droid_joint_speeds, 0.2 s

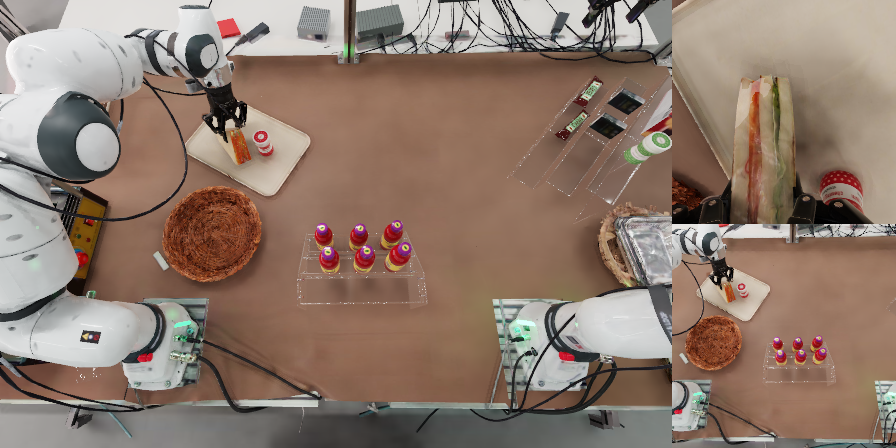R joints -8 41 -4 -88 -1 107 -54, 588 -138 88, -36 2 -93, 62 -74 -25, 45. Camera 2 -492 932, 32 2 -95, 1 -100 -2

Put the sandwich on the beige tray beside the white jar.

[0.00, 0.06, 0.00, -0.01, 0.00, 0.06, 0.00, 0.94]
